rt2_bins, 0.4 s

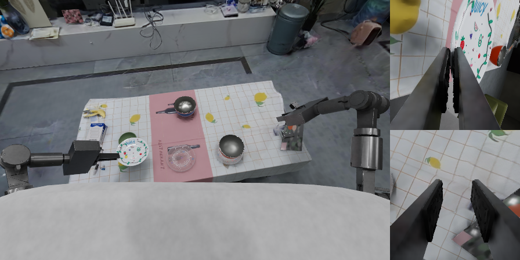R 560 -405 165, 38 32 -87, 54 -84 -7, 27. L 369 341 141, 32 -68 -66, 29 -59 75, 3. Base. Camera 64 -1 883, 51 0 -86, 1 -100 0

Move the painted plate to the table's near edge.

0 128 128 128 128 128 128 180 114 124 132 126 125 118 255 128 128 128
